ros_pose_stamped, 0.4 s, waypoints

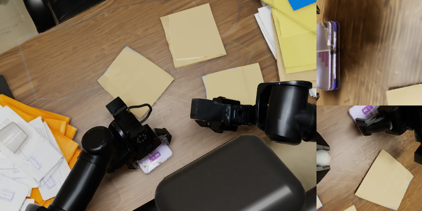R 236 -130 99, 35 35 -87, 81 -58 10, 25. L 207 42 15, -40 -5 -92, 15 -99 0, 106. Camera 159 48 1157, 14 -8 -99, -48 -88 0
right_pose: {position: {x: 0.2362, y: -0.1295, z: 0.0990}, orientation: {x: -0.853, y: -0.454, z: -0.248, w: 0.076}}
right_gripper: {position: 0.0247}
left_pose: {position: {x: 0.2070, y: 0.0421, z: 0.0145}, orientation: {x: 0.976, y: 0.072, z: -0.205, w: 0.013}}
left_gripper: {position: 0.1062}

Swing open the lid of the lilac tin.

right_pose: {position: {x: 0.2440, y: -0.0910, z: 0.1069}, orientation: {x: -0.856, y: -0.481, z: -0.180, w: 0.054}}
right_gripper: {position: 0.0119}
left_pose: {position: {x: 0.2054, y: 0.0734, z: 0.0624}, orientation: {x: 0.990, y: 0.061, z: -0.128, w: 0.017}}
left_gripper: {position: 0.1066}
